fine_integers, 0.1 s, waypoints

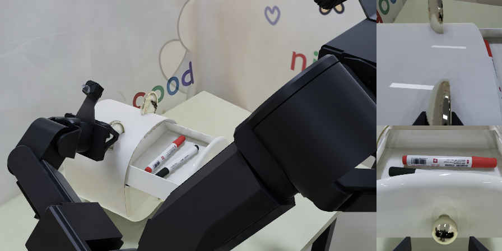R 265 22 195, 90 24 -36, 25 -97 -1, 42. L 468 142 241, 17 -85 -50, -98 -20 0, 17. Camera -187 604 814, 56 -59 -57, -73 -69 0
26544,2199,19534,-24563,-3081,-16846,4225,46829,14186,24071,17653,-14373,10204,1683

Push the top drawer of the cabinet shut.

32008,3364,19502,-24631,-2898,-17092,4298,46898,14209,24060,17729,-14296,10188,566
